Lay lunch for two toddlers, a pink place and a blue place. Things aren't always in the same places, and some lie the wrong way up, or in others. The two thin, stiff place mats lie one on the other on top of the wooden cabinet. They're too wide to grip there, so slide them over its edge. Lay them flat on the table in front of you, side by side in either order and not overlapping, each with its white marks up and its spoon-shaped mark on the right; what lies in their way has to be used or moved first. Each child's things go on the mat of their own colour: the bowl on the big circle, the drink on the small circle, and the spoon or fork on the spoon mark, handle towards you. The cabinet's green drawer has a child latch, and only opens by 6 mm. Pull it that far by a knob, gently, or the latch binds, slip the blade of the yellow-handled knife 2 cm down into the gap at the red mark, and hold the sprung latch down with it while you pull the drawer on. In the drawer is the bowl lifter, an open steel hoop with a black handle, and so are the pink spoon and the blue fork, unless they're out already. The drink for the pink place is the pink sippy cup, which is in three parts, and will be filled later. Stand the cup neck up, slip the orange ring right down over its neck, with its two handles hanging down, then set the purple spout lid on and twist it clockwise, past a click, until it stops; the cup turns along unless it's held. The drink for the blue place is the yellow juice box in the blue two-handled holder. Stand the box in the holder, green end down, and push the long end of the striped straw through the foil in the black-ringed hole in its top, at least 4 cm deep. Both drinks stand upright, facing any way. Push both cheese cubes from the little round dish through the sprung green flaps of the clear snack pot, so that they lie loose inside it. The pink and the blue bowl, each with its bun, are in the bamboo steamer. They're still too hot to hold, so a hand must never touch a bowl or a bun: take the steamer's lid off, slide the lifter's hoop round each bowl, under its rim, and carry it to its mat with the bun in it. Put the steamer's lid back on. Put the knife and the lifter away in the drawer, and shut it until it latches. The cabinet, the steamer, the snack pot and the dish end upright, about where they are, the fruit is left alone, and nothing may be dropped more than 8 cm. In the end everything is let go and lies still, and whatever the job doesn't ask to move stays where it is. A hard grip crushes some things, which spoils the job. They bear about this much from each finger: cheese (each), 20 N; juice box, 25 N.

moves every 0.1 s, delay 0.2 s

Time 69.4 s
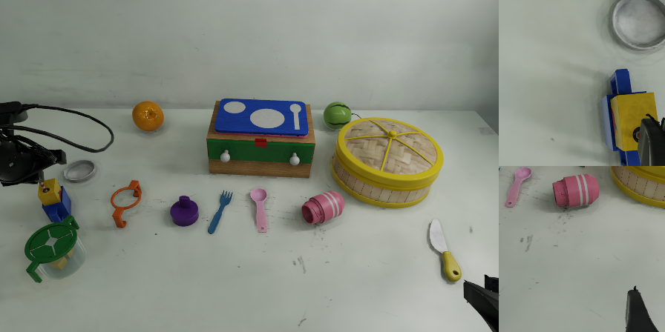C542 R568589298479556580597501525022 L406605356486585550596499528004

L501511498
L501508499
L501505499
L501504498
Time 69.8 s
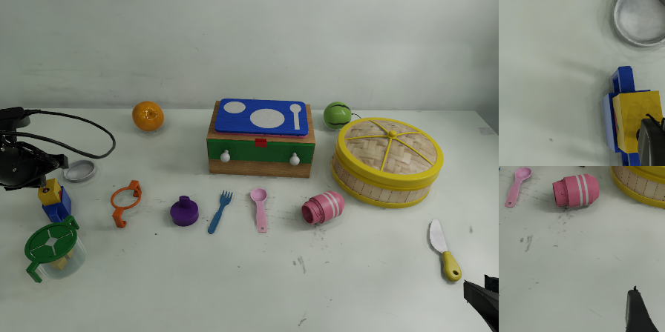C542 R568589298479556580597501525022 L406607356486585550596499528004

L501503498
L501503498
L501503498
L501503499
L501503499
L501502499
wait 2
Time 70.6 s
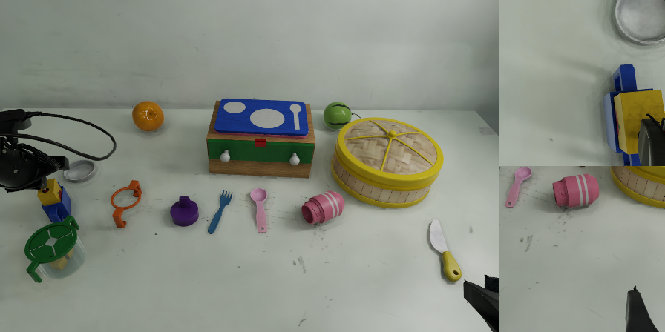C542 R568589298479556580597501525022 L406608356486586550596499528004

hold
R494501525499500500507 L500501499499500500522
R489503550498500499507 L500501499499500499522
R484499569499500500500 L502487492499500499514
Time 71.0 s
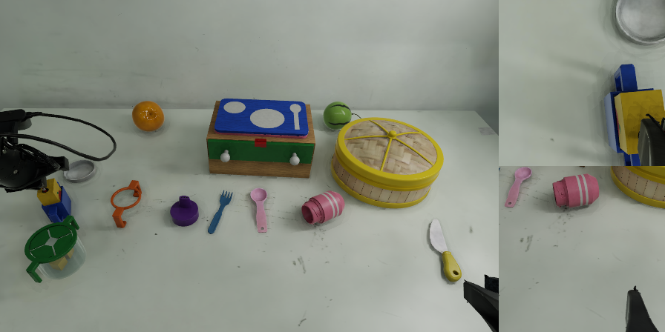C542 R568590299481558579597499524026 L406608356486586550596500527010

R482493577501500501500 L505473486
R482492579 L509464489502501500506
R482494578501501501500 L512461496504501500506
R482496577 L524463512506504500500
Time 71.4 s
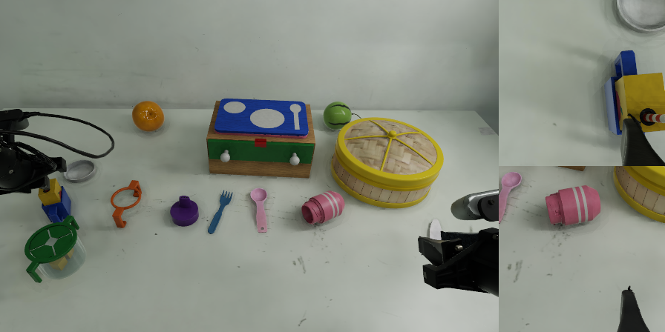C542 R562592322481562576597500524029 L406604352486587547596500528027

R482497576500501500500 L535462526508507500500
R482496577500501500500 L548468540511510501500
R483496576 L556476548513511501500
R484498575499501499500 L561485552513512500500
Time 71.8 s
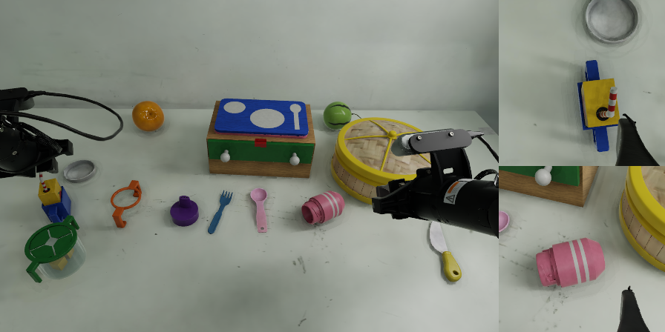C542 R555594348482564574597501523029 L416594357490585552598499521029

R484500573497501499500 L562488554514513500500
R485500573497501499500 L563487555514513500500
R484500572497501500500 L563486555515513500500
R486499565497501500500 L564489555515513499500
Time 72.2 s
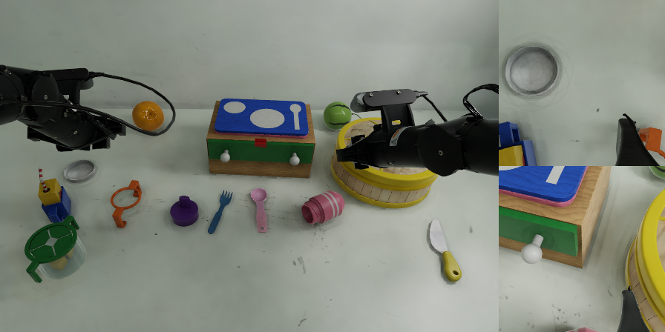C542 R549596374483566573597500523029 L436595373497579561600498507029

R487498558497501500500 L564491554515513499500
R488501544 L563496553515512499500
R489504533 L561498551515512499500
R489508518 L553501542513510499500
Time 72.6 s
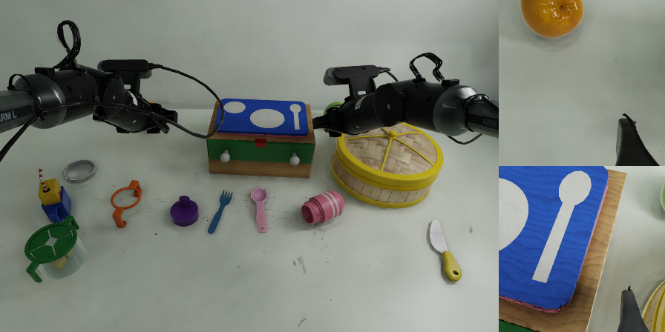C542 R544598395484568571598501522029 L457597390507571570600499492029

R487510508 L546502534511509499500
R490504503 L532502521508505499500
R492496502 L523502512506503499500
R494489502 L514496507505501499500
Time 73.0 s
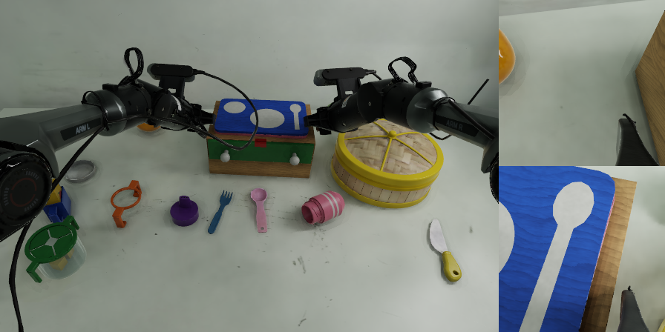C542 R542605399484571569598501521029 L471604400514566574598500482029

R496487502 L509489506505501498500
R496487502 L506485506505501498500
R497488502 L505484506505501498500
R497490501 L505484506505501498500
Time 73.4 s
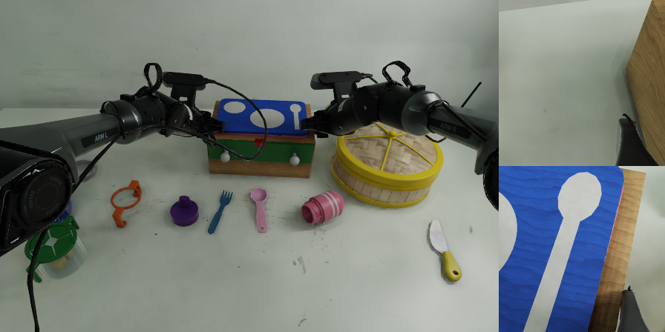C542 R542605399485570569598501521029 L473607401514566574598500482029

R498492501 L505484506505501498500
R498494500 L504486505504501499500
R499496500 L503491503
L502495501
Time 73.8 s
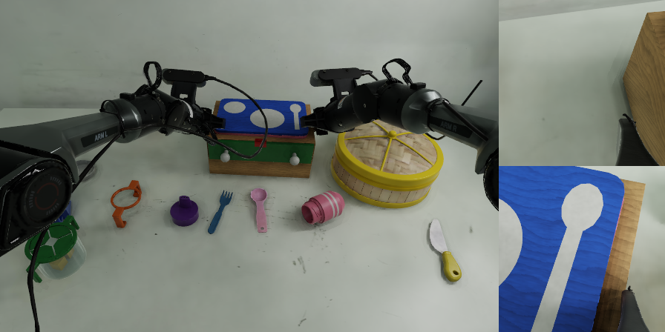C542 R541603400484569570598501521029 L474604402515563576598500481029

L501497500
R502501500 L501498500
hold
hold
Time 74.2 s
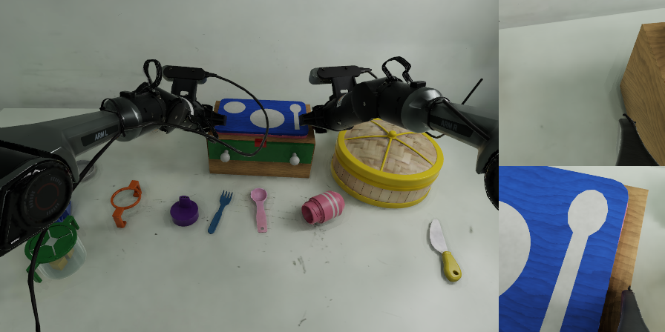C542 R540602400484569571598501521029 L475603402515562577598500481029

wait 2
R497503500 L502501499
R495504500 L505502499
R489504501 L511502499
R484503501 L515502499
R486505501 L511503499
R492509499 L504508499
R494510498497499499500 L503509498
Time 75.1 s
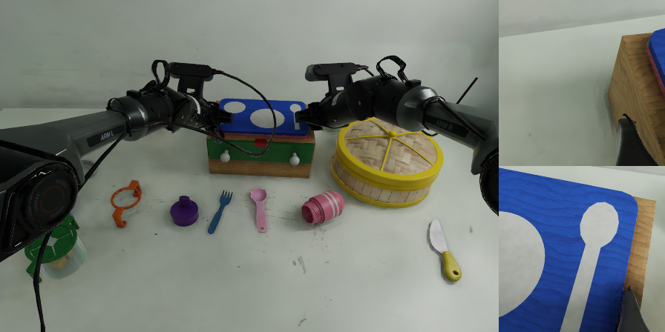C542 R538601401484567572598501521029 L478601403515561578598500481029

R494511498497499499500 L504509498
R494511491497499499500 L503509491
R493511484 L503510484
R493511478 L503510479
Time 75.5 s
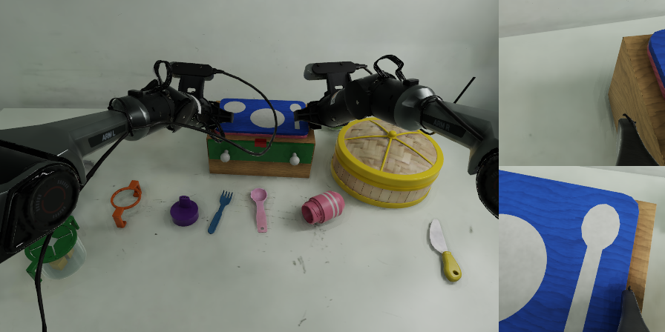C542 R538601401485568572598501520029 L478601402515561578598500481029

R493508476 L503508477
R493506476 L503508476
R492505476 L504508476
R493504476 L504508476
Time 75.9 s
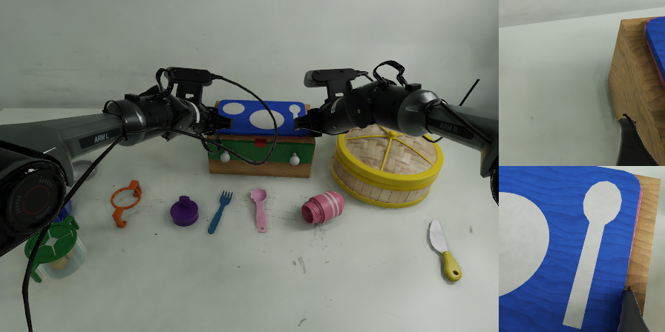C542 R538602394485569571598501520029 L477602396514561578598500482029

R493504477 L504508476
R493503484 L505506483
R494503490 L505504489
R495502494 L506504494
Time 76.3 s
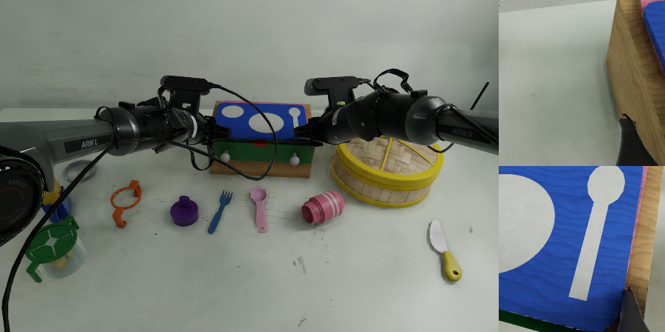C542 R537603388485569571598501519029 L477603390513561578599500483029

R495502496 L506504495
R495502496 L506504495
R495502496 L506504495
R495502497 L506503496
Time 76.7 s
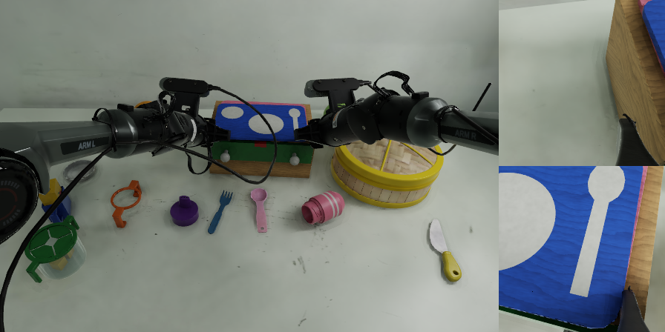C542 R537602388485569571598501519029 L477603390513561578599501483029

R495502498 L506503497
R495502498 L505503498
R495502498 L505503498
R496502498 L505502498
R496502498 L505502498
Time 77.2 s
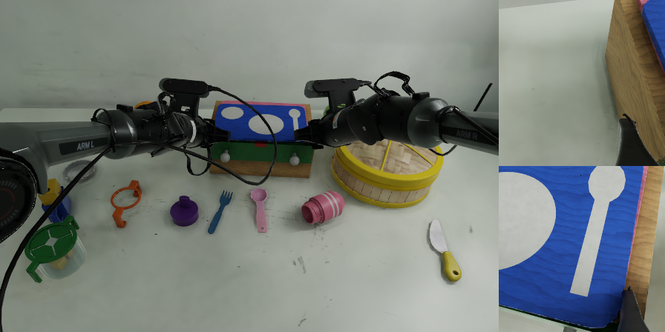C542 R537602387485569571598501520029 L477603389513561578599501483029

R496502499 L505502498
R502496499 L498496500499501499500
R508490500 L492490501
R513490507500498500500 L488489509497505501500
R517489515 L485489517495506501500
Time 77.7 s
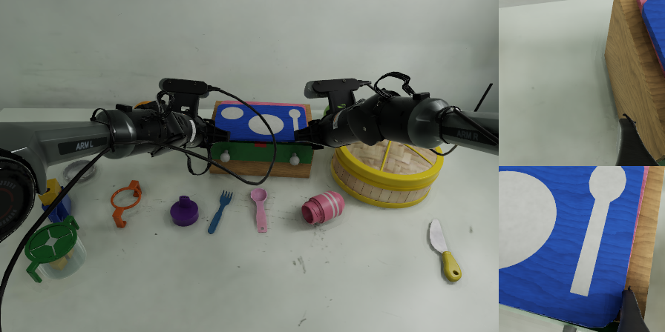C542 R537602387485570570598500522029 L477603389514563577598500482029

R519489523 L483489525494508502500
R521493527 L480492527493508502500
R517503521 L484502519494504501500
R514511515498503499500 L488510512495501501500
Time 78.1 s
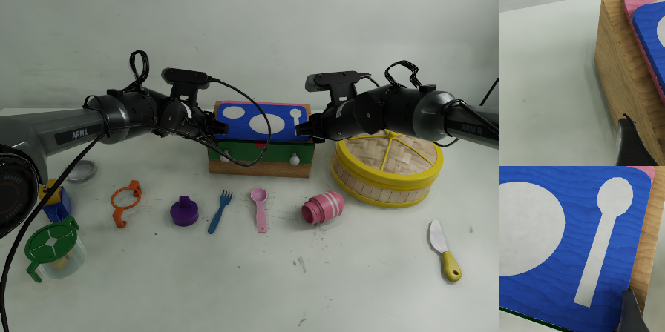C542 R536599391480568571596501526029 L479600394523566571595500469029

R515510510498503499500 L485510507496498501500
R517507507498504499500 L482508505496497501500
R519507505498504499500 L480508504496496501500
R519507505498504499500 L480508503495496500500
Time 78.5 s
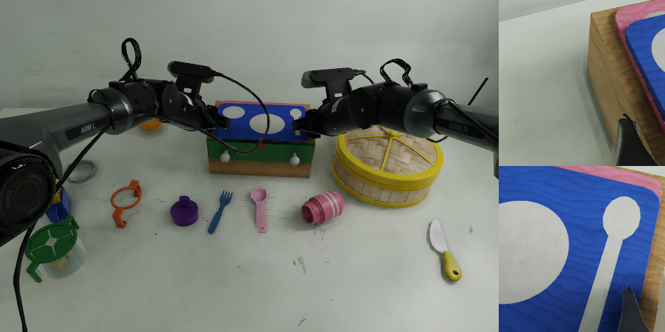C542 R535600393480568571596501526029 L479600396525567570594500466029

R519507505498504499500 L480508503495496501500
R519507505498504499500 L480508503496496501500
R516507504498503499500 L483507502496497501500
R515506503498502499500 L485507502497497501500
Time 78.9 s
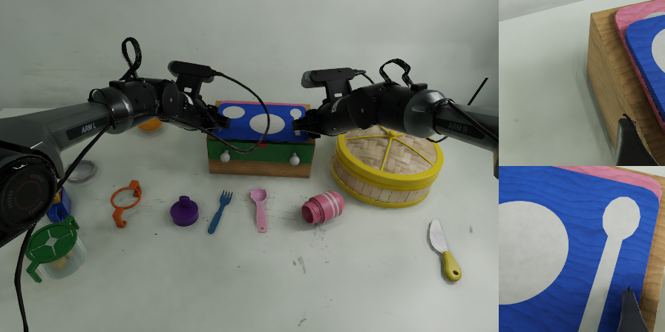C542 R535600393480568571597501526029 L479600396525567570594500466030

R512506502 L488507501497498501500
R507506500 L494503500
L501495500
R497495499 L501495500
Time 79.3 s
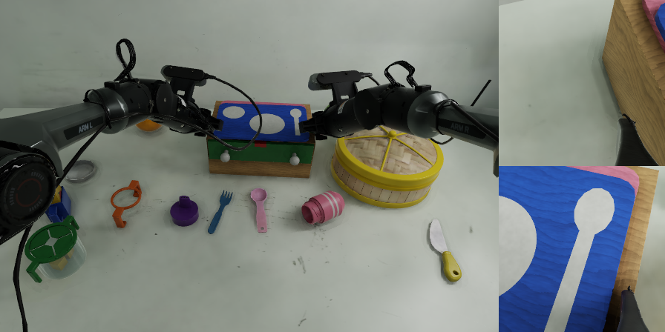C542 R540603394483570570597500523029 L475604396522570567595499469030

R497495499 L501496500
R497495499 L501496500
R497496500 L501496500
R497496500 L501496500
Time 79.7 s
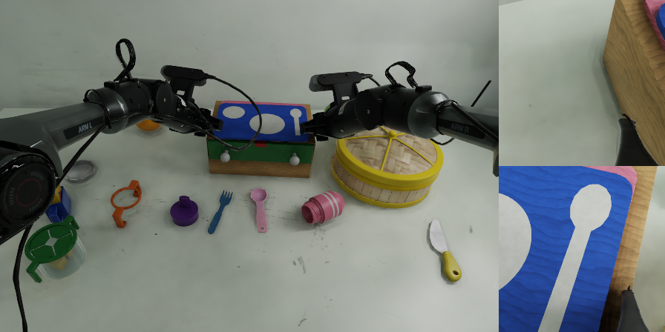C542 R540603394483570570597500524029 L475604396522570567595499469030

R498496500 L501497500
R499496500 L501497500
R499496500 L501497500
R499497500 L501497501
R500497501 L501497501
R500498501 L501497501
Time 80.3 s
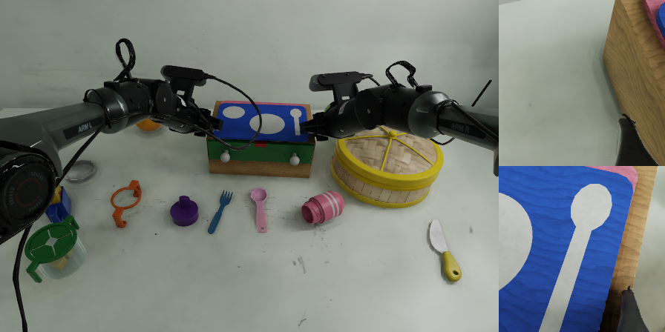C542 R540603394483570569597500524029 L475604396522570567595499469030

L501497501
L501498501
L501498501
L501498501
R498500501 L504500501
R496502501 L508501502
R490501501 L513502501
R483501501 L518503500
R486502502 L516506499
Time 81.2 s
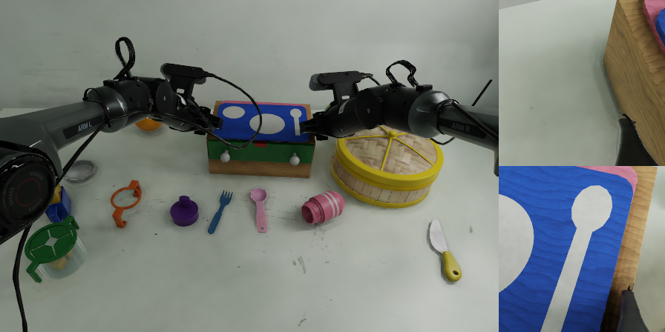C542 R539603394483570570597501523029 L475602397522569569595499470030

R492505501 L511507498
R495507500 L508507498
R495507500 L508508498
R494508494 L508508493
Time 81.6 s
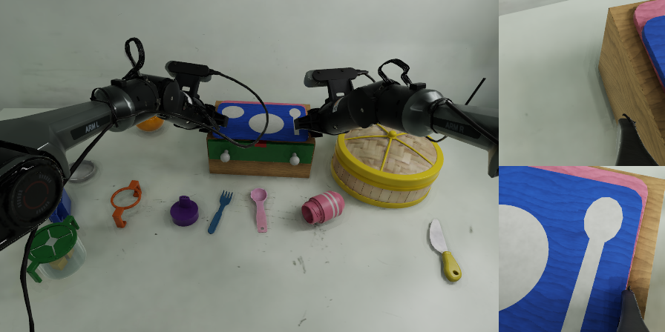C542 R537601395483568571597501523029 L477602398521569569596500470030

R494508489 L508508487
R494508484 L507508483
R493507480 L507508481
R493506480 L507507480
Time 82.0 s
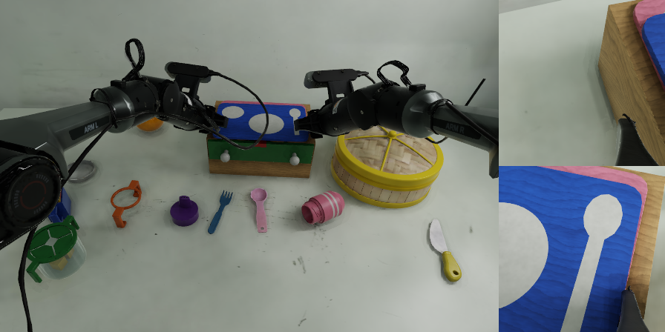C542 R537602393483569571598501522029 L477602396521569569596500471030

R493505480 L507507480
R493505485 L508506485
R493504491 L508506490
R493503495 L508506493
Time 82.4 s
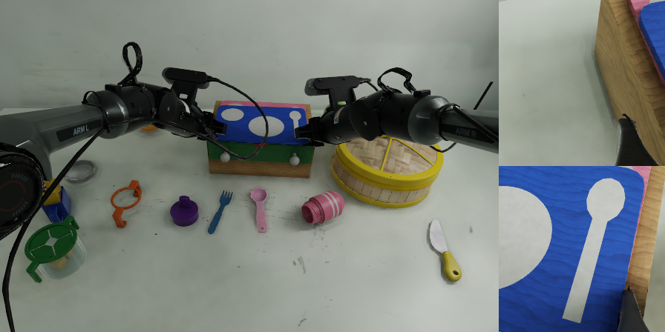C542 R537602388484569570598501522029 L477602391521569569596500471030

R493503496 L508506494
R494503496 L508506494
R494504496 L508505494
R494503496 L508505495
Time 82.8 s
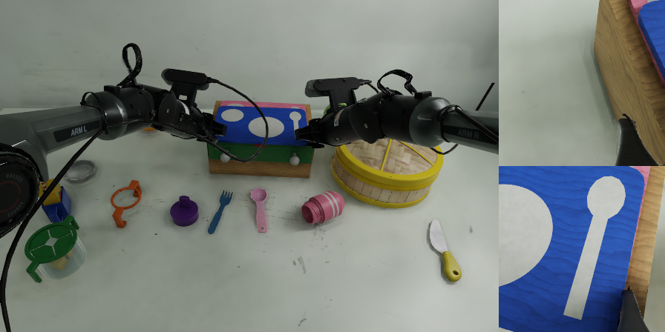C542 R537602388484569571598501522029 L477602391521569569596500471030

R494503497 L507505496
R494503497 L507504496
R494503498 L507504496
R495502498 L506504497
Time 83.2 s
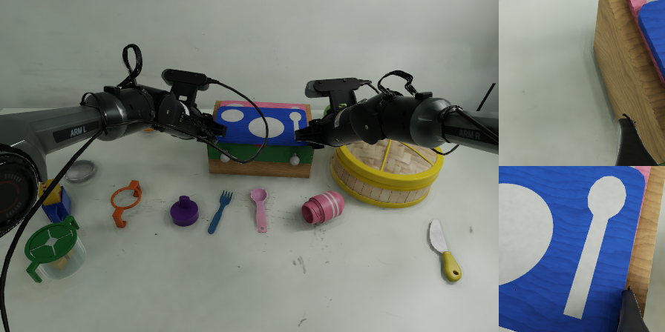C542 R537602387484569571598500522029 L477602391521569569596500471030

R502496499 L499498498
R509490499 L492492500
R515490506499500500500 L486492507499502500500
R520490515500502501500 L481492515
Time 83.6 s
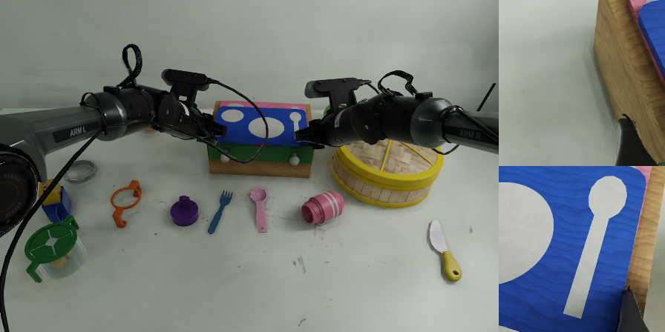C542 R537602387483569570597499524029 L477602390521570569595500470030

R515496518501503501500 L486496518
R510504517501504501500 L490503517
R511506512500504500500 L489504513
R513506509499504500500 L489502510
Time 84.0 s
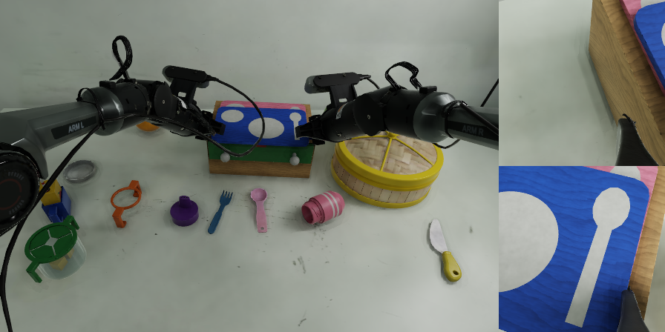C542 R536600389481569570597501525029 L477602392524570567594500466030

R514507507499503499500 L488499509
R515506506499503499500 L488496509
R515506506499503499500 L488496509
R515507506498503499500 L488496509
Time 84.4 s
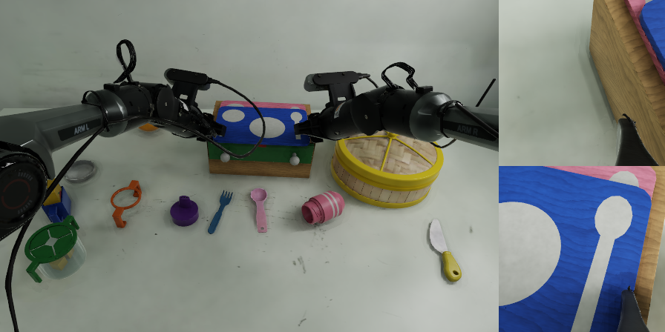C542 R536600390481568571597501524029 L477603392524571566594500466030

R512506505498503499500 L488497507
R512506503498502499500 L491497505
R510506501498502499500 L492497504
R509506500 L494497503
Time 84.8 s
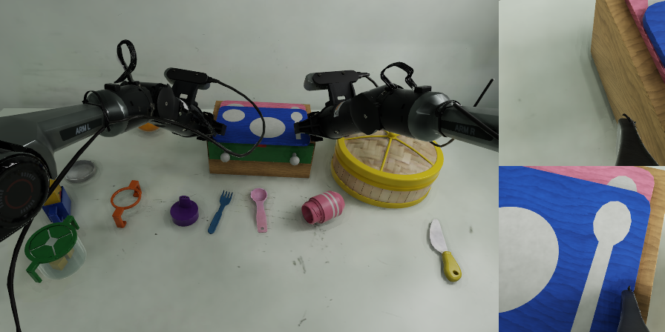C542 R537600391482568572597501524029 L477603394524570567594500467030

R506505499 L497498501
hold
R498495499
R497495499
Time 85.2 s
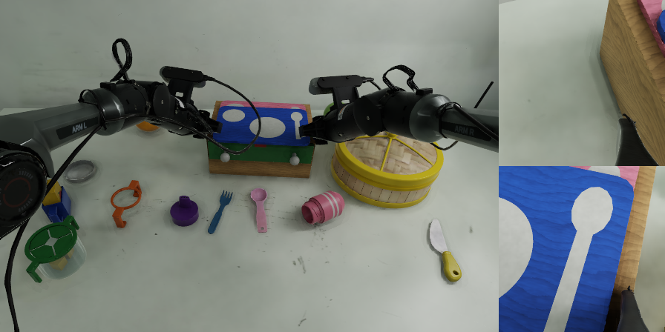C542 R540603391484570570598501522029 L475603394523570568595500468030

R498495499
R498495499
R498496499
R498496499
R498496500
R498496500
R498496501
R498496501
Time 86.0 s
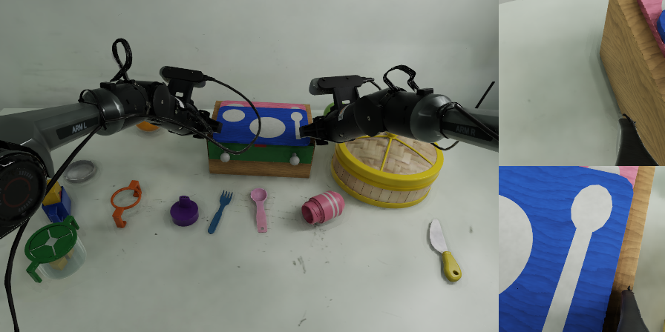C542 R540603391484570570598500522029 L475603394523570568595500468030

R499497501
R499497501
R500497501
R500498501
R500498501
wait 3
R498500501 L503502500
R497501502 L506504500
R491501503 L512503500
R484500503 L517503499
R486502502 L515503499
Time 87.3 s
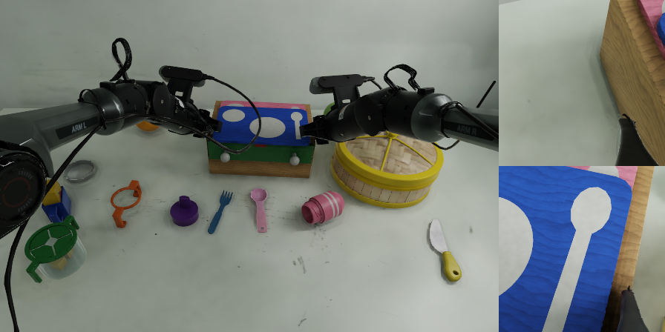C542 R539602391484569570598500522029 L475603394523570568595498470030

R492506500 L510503500
R495508500 L507504500
R495508500 L507504500
R494508494 L507504494
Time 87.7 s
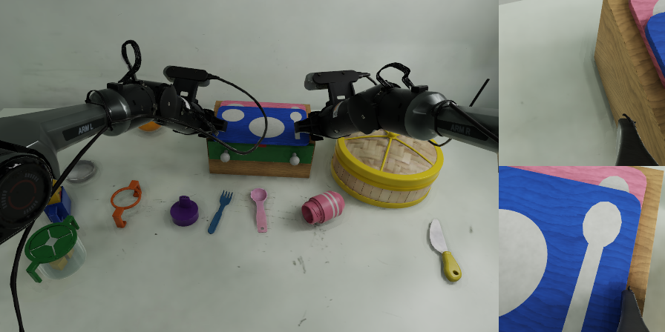C542 R537601392484568571598500521029 L477602395522569569595499470030

R494508489 L507504489
R494508484 L506505485
R494507481 L506505482499503501500
R494504485 L507504486499503501500
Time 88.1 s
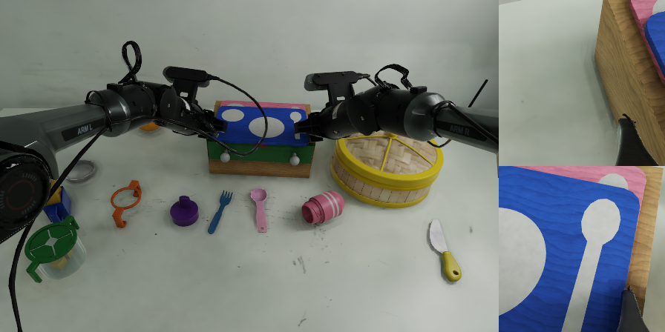C542 R537602391485569571598500520029 L477602393522569569596499471030

R494502491 L507505491499503501500
R495502494 L507505494
R495502495 L507505494
R495502495 L507505494
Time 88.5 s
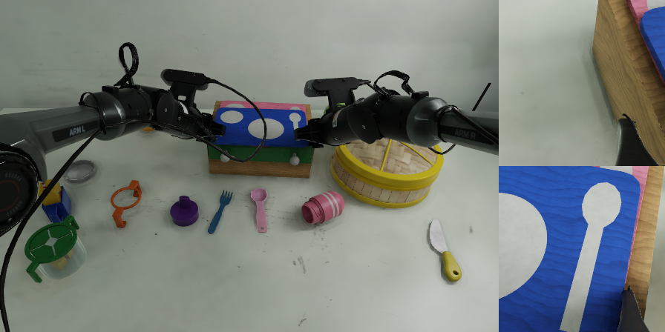C542 R537602388485569571598500520029 L477602391522569569595499470030

R495502495 L507505494
R495501496 L507504495
R495501497 L506504496
R495501498 L506504496
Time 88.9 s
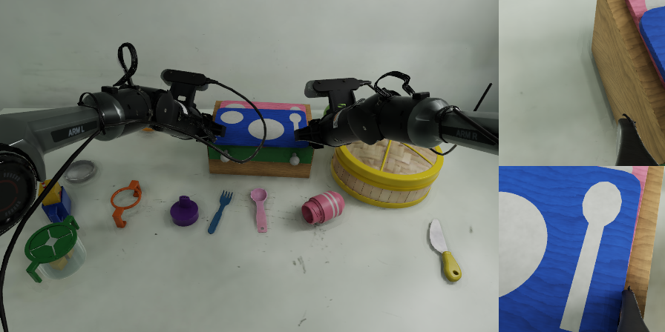C542 R537602387485569571598500520029 L477602391523569569595499469030

R495501499 L506504496
R496501499 L506504496
R496501499 L505503497
R495501496 L505503494
R495501493 L505504491
R496501494 L505503492
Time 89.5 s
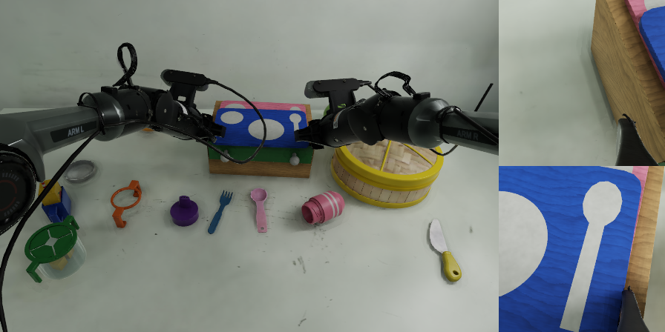C542 R537603387485569571598500520029 L477602390523569569595499469030

R496500496 L506503495
R506498498 L496501497
R516496498 L485499498
R521495500 L480498499
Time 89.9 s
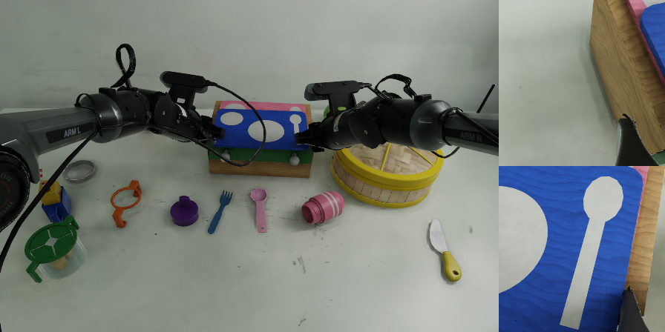C542 R537603385485570570598499521029 L477603389523569568595499469030

R526493503 L474497502
R536484499501503501500 L476494495503501509520
R545475493501504501500 L479491487507504517520
R551469489501505501500 L482487483509505522510
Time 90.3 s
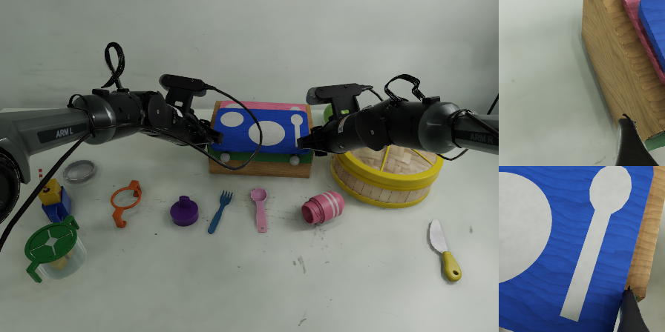C542 R538603382482570569597500526029 L476603385526571566593500464040

R553467487501505501500 L488483482511507524500
R549472487500505501500 L492482486512507524500
R544477488499504500500 L495483489513507524500
R533486493498504500500 L501486494512507524500
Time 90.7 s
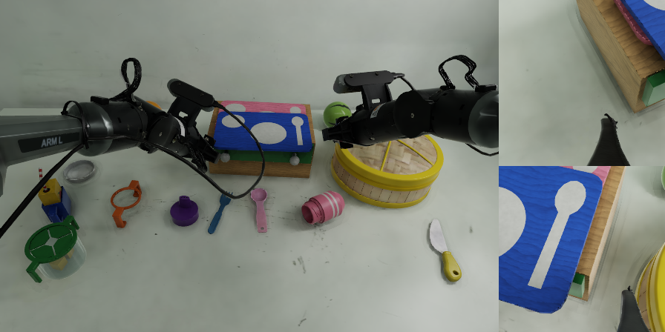C542 R549593378481568571597500525029 L476602376514571569585527454049

R525493497498504500500 L505489497512506525500
R520498500499504500500 L510490502512506525500
R519499501499504500500 L514492506512505525500
R519498502499504501500 L517495509511505525500
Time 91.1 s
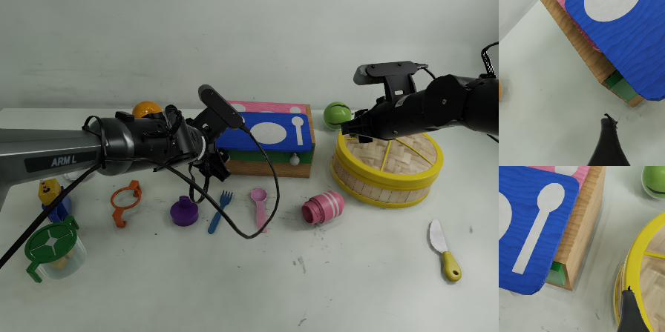C542 R553590376481569570597500525029 L483599371505565576566554449049

R519496503500504501500 L519494512512505525500
R515496502500503501500 L519492513512505525500
R509496501 L519490513512506525500
R503498501 L520490513512506525500
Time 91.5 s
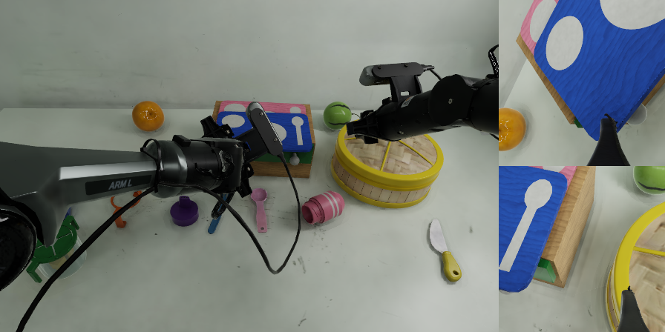C542 R557590376483569570597501523029 L495601370498559581542574447049

L520490514513506525500
L514494523512504521500
L508497531510503518500
L496498536508500510500
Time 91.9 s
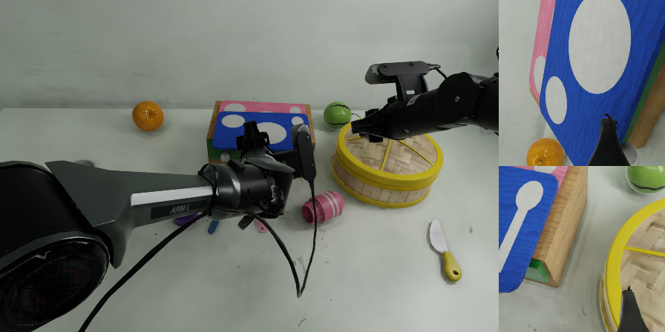C542 R557589376483569570598501522029 L506603371494549587513587452049

L487497537506498505500
L483494530505496502500
L482491524504496500500
L483489519504496500500
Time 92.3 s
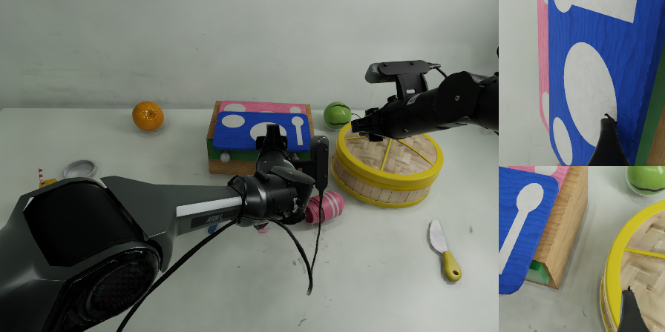C542 R557589376483569570598501522029 L510606376493546589503589454049

L484489517504496499500
L484489517504496499500
L483490517503496499500
L485491514503497499500
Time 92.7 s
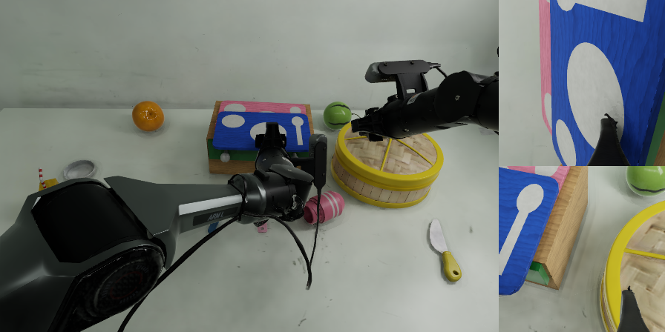C542 R557589376483569571598501522029 L509605378492545589503589455049

L491494509
L497497504
L500498501
hold
